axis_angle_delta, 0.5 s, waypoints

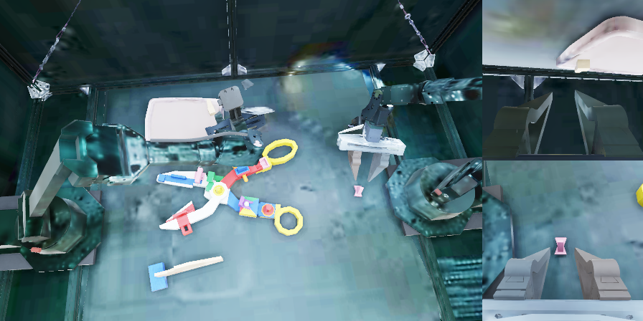R 59 -297 51, -63 12 -77, 18 98 0, 31. L 267 34 68, 84 25 -49, -29 96 0, 29. Camera -168 27 795, 37 -3 -93, -9 -100 -1

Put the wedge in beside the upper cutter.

right position: 0.0 0.0 0.0; gripper: 3.1
left position: 0.7 -0.1 -0.8; rotation: -0.41 -0.89 0.19 0.7; gripper: 3.0
